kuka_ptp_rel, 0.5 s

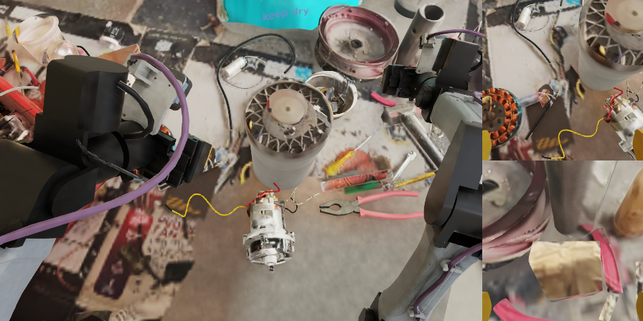R joints -20 117 79 -2 -7 -7, 522 -403 89, 75 -14 -65, -19 -98 0, 86. L joints -25 69 85 -61 6 6, 275 83 319, 60 -39 -70, -55 -84 0, 84. Camera -5 -9 784, 44 -1 -90, -5 -100 -2

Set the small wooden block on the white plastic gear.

R: PTP_REL {A1 0.00, A2 2.66, A3 0.63, A4 3.13, A5 -0.56, A6 -0.28}
R: GRIP(86.5)
